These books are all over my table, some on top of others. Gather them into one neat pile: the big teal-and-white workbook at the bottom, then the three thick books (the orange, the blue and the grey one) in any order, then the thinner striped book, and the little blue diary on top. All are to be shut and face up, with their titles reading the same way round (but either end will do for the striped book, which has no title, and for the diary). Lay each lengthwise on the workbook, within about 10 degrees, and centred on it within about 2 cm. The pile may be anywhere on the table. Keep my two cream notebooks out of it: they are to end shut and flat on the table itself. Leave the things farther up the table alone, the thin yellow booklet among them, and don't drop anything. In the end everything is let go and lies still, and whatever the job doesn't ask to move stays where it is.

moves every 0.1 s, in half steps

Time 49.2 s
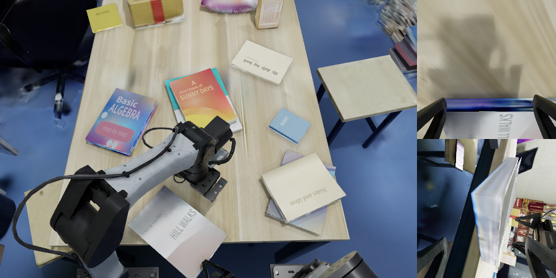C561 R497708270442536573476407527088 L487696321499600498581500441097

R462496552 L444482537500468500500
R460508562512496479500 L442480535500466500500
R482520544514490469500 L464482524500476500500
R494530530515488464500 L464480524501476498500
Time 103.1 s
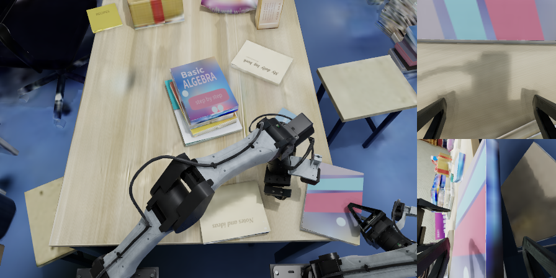C561 R596706307448535577544589489082 L551703327532594487474495403097

R464492521504506501500 L442448521506482499500
R482462516504506501460 L439456519504482501500
R494434513504506501460 L436464519505482503500
R505428511504506498460 L433468520504482505500
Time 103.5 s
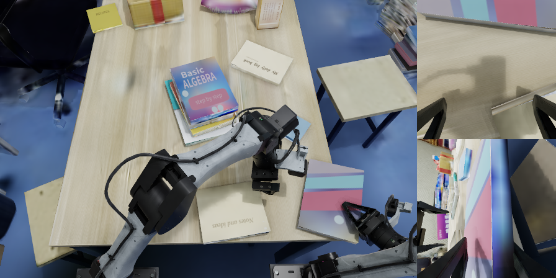C561 R590701308447536577543589488037 L540698330532594490483495402097

R509438508507504497460 L436466519505482503500
R508450510507504497469 L434466518505482503500
R513468509506500485482 L433466517505482503500
R514474507506500485482 L434466518508480503500
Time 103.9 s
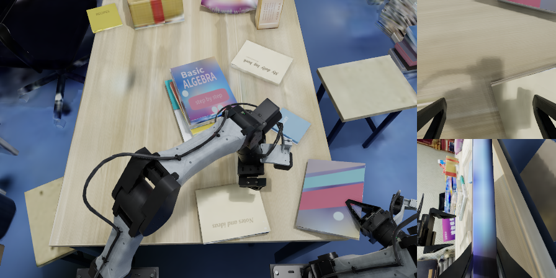C561 R589693309448534578540591487018 L530695332531595492491494401097

R516480508505500489483 L433468517508480503500
R516476508506502492490 L433468517507480505500
R516468508506502495490 L431470516505482503500
R516444508507502493490 L429472515505482503500
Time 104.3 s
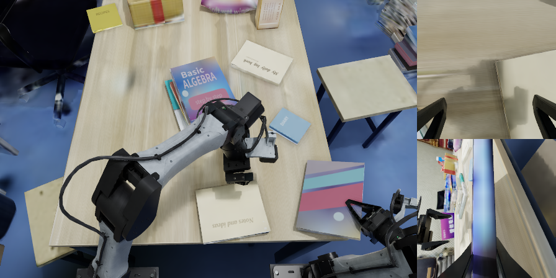C561 R588691308447535577540591486018 L520691334531595496499496400097

R521424512508504491490 L429474512504482505500
R525408512511504488490 L430474510505482506500
R525404512511504488490 L428474509505482506500
R514416536510500490490 L432478507504482505500
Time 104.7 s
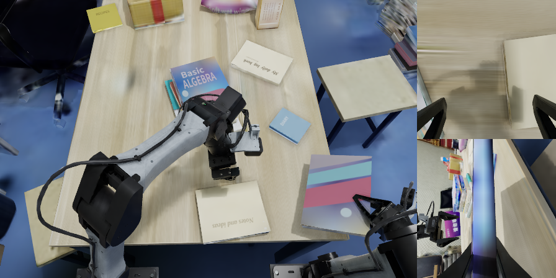C561 R588679308446536576541590486018 L510688337531595500508497400097

R504428558507494490490 L438480506504484505500
R494432573502492497490 L444482503504486505500
R493438585502496504490 L447484500503486507500
R491440591503500509490 L444484501503486507500
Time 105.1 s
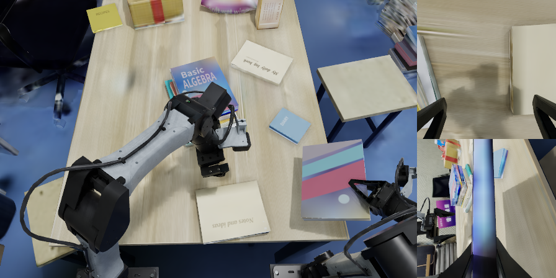C561 R584674317439543567549587489018 L503686338530595503514498401097

R485440594503500514490 L444484501503486507500
R481438596503500517490 L444484501503486507500
R478434596505498518490 L444484501504486505500
R475432594505498521490 L445486499504486505500
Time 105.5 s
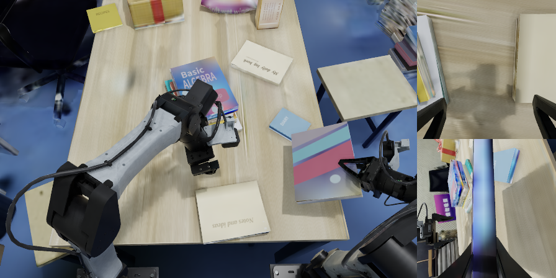C561 R579672329434546560549586487018 L496684339529595505520499402097

R472434597504496522490 L444486501503486507500
R471438599501494523490 L444486501503486507500
R470444598501494523490 L445486499501488506500
R467444598504496522490 L445486499501488506500
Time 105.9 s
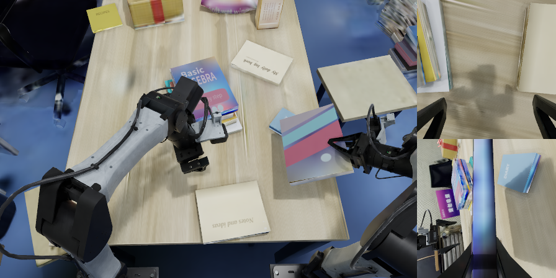C561 R574669342430547554547587487018 L488682340528596508527500404097

R465444597505496521490 L446486497504488505500
R463442593504496519490 L446488497504490505500
R461438592507498522490 L446486497503490507500
R461434592511500520490 L446488497503490507500
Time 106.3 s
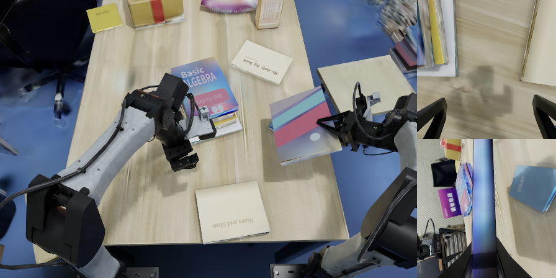C561 R569666355427545552546588488018 L481680341528596510533500406097

R462432588510502521490 L447488496503490507500
R457426584511502522490 L446488494503490507500
R455422581513500523490 L445488496503490507500
R451420575512500525490 L447490496503490507500
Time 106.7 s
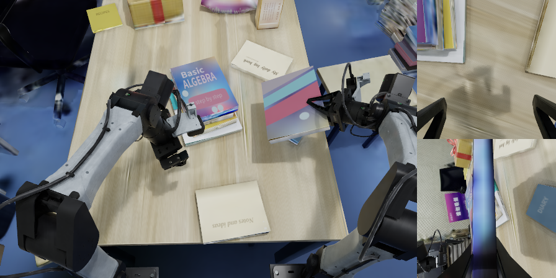C561 R563662367427540555543590491018 L475678342527596513538501408097

R446422572512498525490 L447490496503490507500
R439424568511496527490 L447490493503490507500
R437426564509494526490 L447490493503490507500
R432436560508492524490 L447490493503490507500
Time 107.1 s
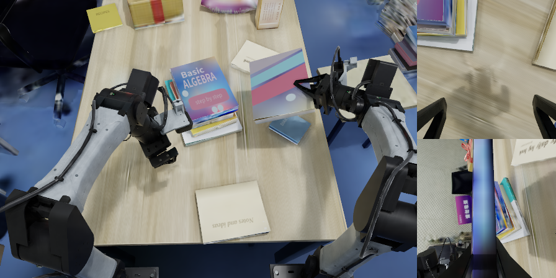C561 R555656377425531558536593496018 L468677343525595516544503410097

R427444557509490523490 L447490493503490507500
R427450554508490520490 L447490493503490507500
R423460549505488518490 L447490493502490508500
R421464548506488516490 L448490491502490508500
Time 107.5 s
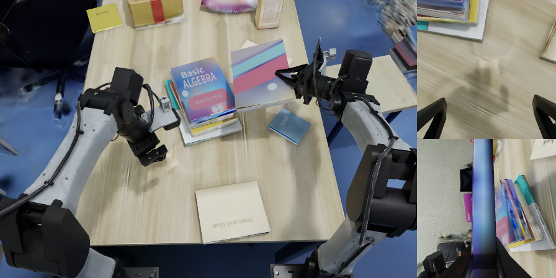C561 R542655386419523554527596499018 L460675343523595519550505413097

R422466546508488513490 L450490492503490507500
R420470542509486511490 L448488494503490507500
R420472540510486510490 L450488492501490506500
R421474538512486508490 L450490492501490506500
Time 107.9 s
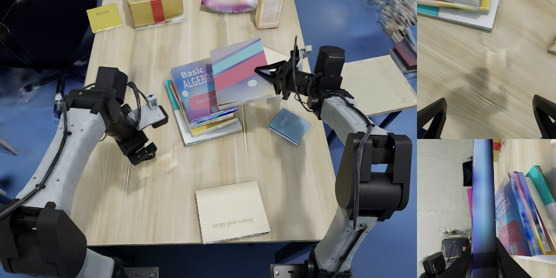C561 R528658390415520549522597499018 L452674344521596520555505417097

R419476534510484507490 L450486495503490507500
R419476534513484506490 L452484496504490508500
R424474530514484505490 L455482496505492506500
R444466525515488503490 L466484496505494506500
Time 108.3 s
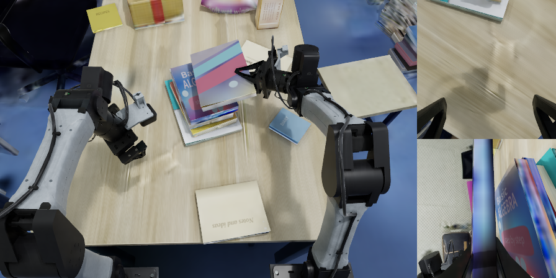C561 R516663393411520542521598498018 L446673344519596522560507420097

R454462522517490504490 L469484496504496505500
R459460521518490502490 L473484496504496505500
R459462521518490502490 L473484496504496505500
R459464518518490502490 L477482499504496505500
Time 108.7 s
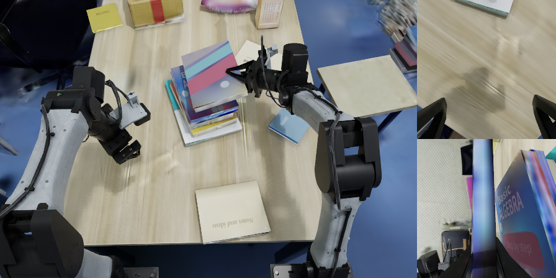C561 R510664394410520539521598499018 L442673344518596523562507422097

R464464514515490503490 L479482498504496505500
R470462516515492503490 L481480499504496505500
R474458516518492502490 L483480500505496506500
R474458516518492502490 L482480502507498505500
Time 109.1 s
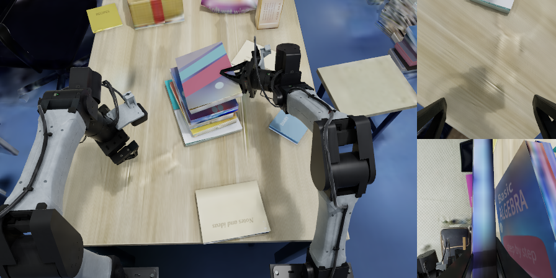C561 R507665395409520536521598499018 L441673343518596522563506422097

R474460514518492502490 L482478502507498505500
R474462514518492502490 L482478502507498505500
R479460513518492502490 L487478501507498505500
R485458514518494502490 L491478503507498505500
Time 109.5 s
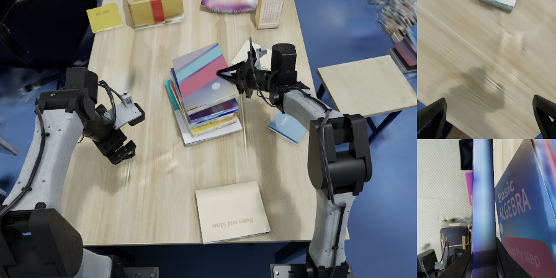C561 R504666395408520535521598500018 L439673343518596523563507423097

R488454514518494502490 L492478502507498505500
R491454513518494502490 L492478502507498505500
R491454513518494502490 L492478502507498505500
R491454513518494502490 L493480503505498503500
